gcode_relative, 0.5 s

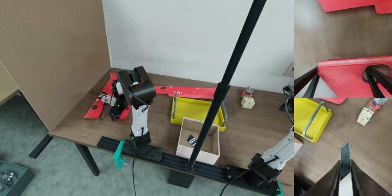R 287 -370 225, 42 27 -87, 53 -85 -1, 16. L 180 464 46, 5 33 -94, 100 -7 2, 86. Camera -355 126 725, 72 20 -67, 27 -96 0

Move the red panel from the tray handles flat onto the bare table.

T1 G91 G1 X0.0 Y0.0 Z0.0 A0.0 B0.0 C0.0 S0.5
T2 G91 G1 X0.9 Y0.7 Z-13.5 A0.0 B1.4 C-0.1 S45.9
